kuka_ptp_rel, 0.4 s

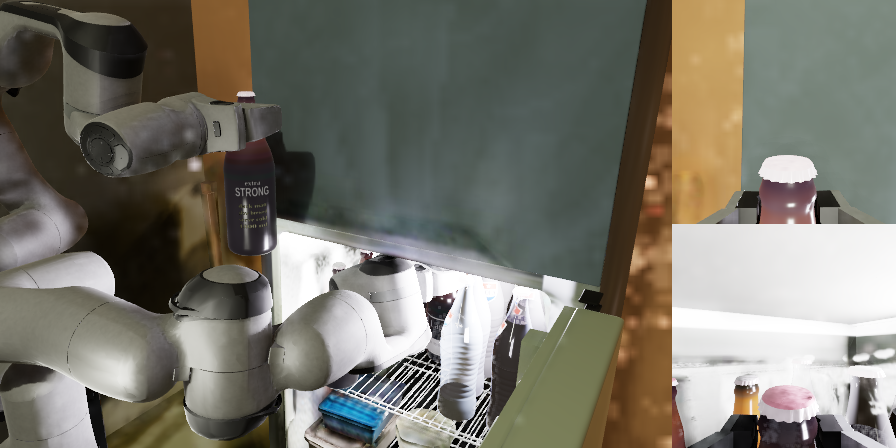R joints 120 -91 -97 -98 160 145 154, 782 -134 261, 99 8 7, 8 -100 1, 32. L joints -35 -20 -29 -128 83 85 -65, 353 -127 594, 82 57 8, 57 -82 0, 29. Camera 84 -994 684, 43 85 -31, 89 -45 0

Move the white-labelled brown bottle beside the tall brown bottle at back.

R: PTP_REL {A1 0.35, A2 -0.45, A3 -0.48, A4 0.63, A5 0.05, A6 0.31, A7 0.03}
R: GRIP(0.0)
L: GRIP(0.0)
